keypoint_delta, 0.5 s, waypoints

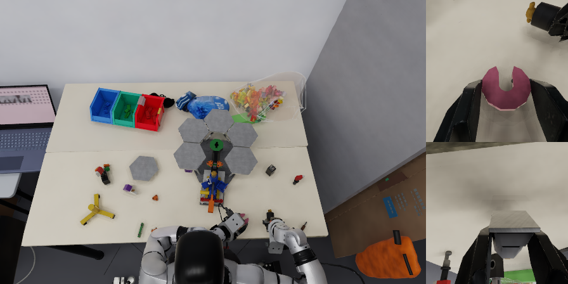R 236 1057 219, -1 90 43, -100 -3 5, 28. L 126 1058 226, 69 50 53, 60 2 -80, 42. Camera 1102, 1 88 47, 100 -1 0

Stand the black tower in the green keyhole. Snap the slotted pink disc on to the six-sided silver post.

R488492513398484517459469520 L431376504491468535543467470
